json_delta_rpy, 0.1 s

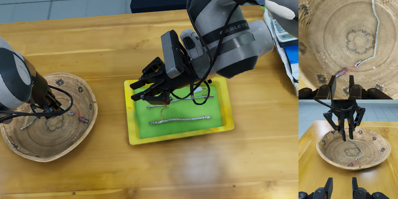R 439 63 157, -7 88 -47, 100 7 -1, 34. L 428 284 112, 11 -19 -98, 89 45 2, 24. Camera -10 -1 848, 52 3 -85, -3 -100 -6

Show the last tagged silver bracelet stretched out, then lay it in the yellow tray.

{"right": {"position": {"x": 1.9, "y": 18.3, "z": 0.3}, "rotation": {"roll": 3.9, "pitch": 0.3, "yaw": 0.1}}, "left": {"position": {"x": 0.3, "y": 21.8, "z": -1.5}, "rotation": {"roll": 0.6, "pitch": 0.3, "yaw": 1.9}}}
